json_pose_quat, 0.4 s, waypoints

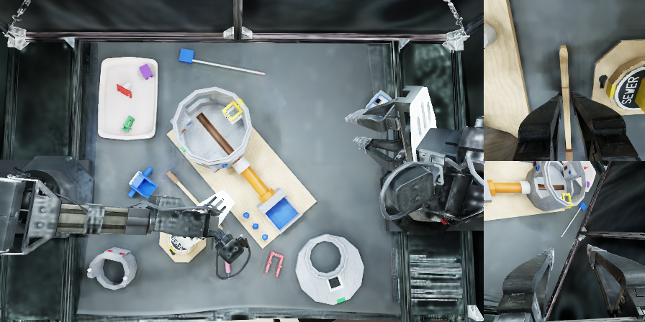R 105 -186 352, 25 64 -72, 67 43 61, 40. L -43 83 21, 1 3 -100, -69 73 2, 7. Camera 7 6 846, 10 -2 -99, 0 -100 2
{"right": {"position": [0.105, -0.186, 0.352], "rotation": [0.020, -0.385, -0.845, -0.371], "gripper": 0.040}, "left": {"position": [-0.043, 0.083, 0.021], "rotation": [0.008, -0.370, 0.929, 0.011], "gripper": 0.007}}

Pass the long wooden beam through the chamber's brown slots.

{"right": {"gripper": 0.039}, "left": {"position": [-0.126, 0.105, 0.133], "rotation": [0.050, -0.180, 0.982, 0.010], "gripper": 0.000}}
